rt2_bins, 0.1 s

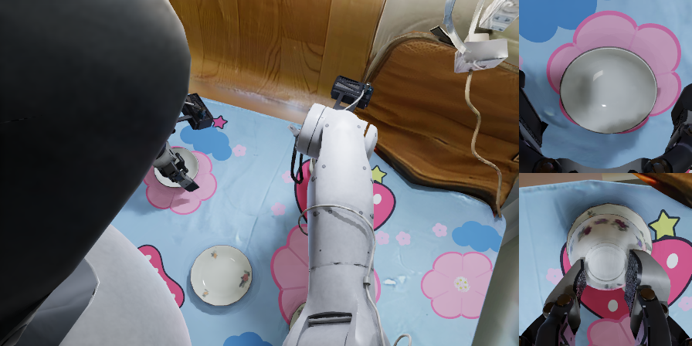R 548 45 90, 40 16 -90, 38 -92 1, 37. L 325 267 41, 33 -7 -94, -21 -98 0, 120. Camera 116 -173 950, 30 31 -90, 71 -70 0

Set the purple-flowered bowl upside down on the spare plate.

0 128 127 125 128 129 128 255 128 128 126 128 128 128 0
